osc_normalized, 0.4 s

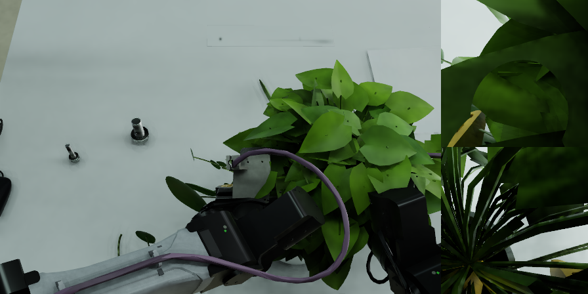R 304 -223 158, 76 8 -64, 0 -99 -13, 52. L 309 -59 163, 77 -9 -63, -2 -99 12, 53. Camera -4 -4 876, 48 0 -88, 0 -100 0

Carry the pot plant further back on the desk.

[0.001, 0.000, -0.010, 0.008, -0.008, 0.003, -0.08, 0.000, -0.023, -0.025, 0.004, -0.013, 0.001, -0.10]
